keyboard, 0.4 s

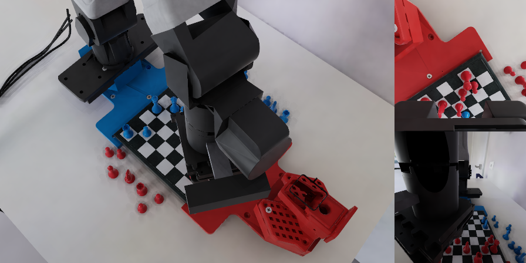R 10 499 242, 3 100 -4, -98 2 -21, 17. Camera 560, 0 89 45, 100 0 0

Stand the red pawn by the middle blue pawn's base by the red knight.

> d2 f9 s1 i1 j1
